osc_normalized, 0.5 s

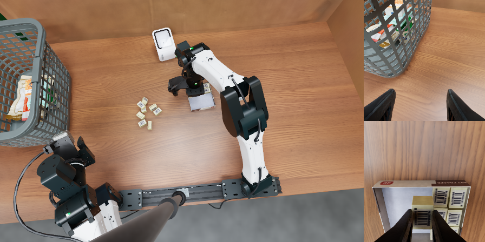R 394 -82 57, -2 0 -100, 100 7 -2, 19. L 187 332 191, 80 34 -50, 36 -93 -6, 51. Camera 20 -10 824, 32 -2 -95, -9 -100 -1

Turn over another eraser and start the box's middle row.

[-0.002, 0.006, -0.001, 0.006, 0.003, -0.002, 0.76, 0.014, 0.029, 0.046, -0.020, -0.057, 0.034, -0.01]
